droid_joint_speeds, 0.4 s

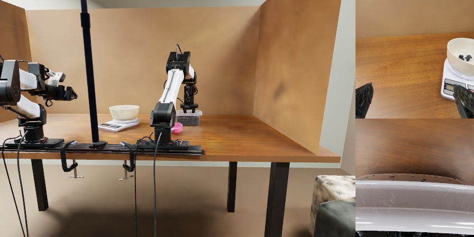R joints -11 138 115 -67 0 -18, 461 -344 31, 1 0 -100, 11 -99 0, 21. L joints 19 23 12 -7 29 8, 255 255 185, 95 -17 -27, -18 -98 0, 96. Camera -767 -351 290, 98 6 -20, 6 -100 0

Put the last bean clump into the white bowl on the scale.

[0.01, 0.01, 0.44, -0.42, 0.02, 0.01, 0.79, 0.00, 0.00, 0.00, 0.00, 0.00, 0.00, 0.00]
